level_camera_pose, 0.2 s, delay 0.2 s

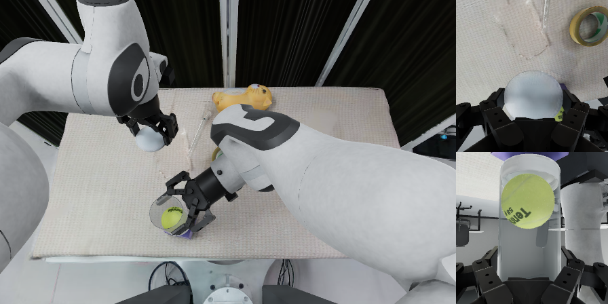R -136 649 102, -80 31 -51, 54 -1 -84, 72. L -178 581 282, -3 98 -17, 96 -2 -29, 73. Camera 848, 1 92 38, 100 -1 0
R466662276420531449554499416072 L455645320497598483596498471073

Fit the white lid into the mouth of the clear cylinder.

R466662276420531449553499415032 L459640303493598482594501466033
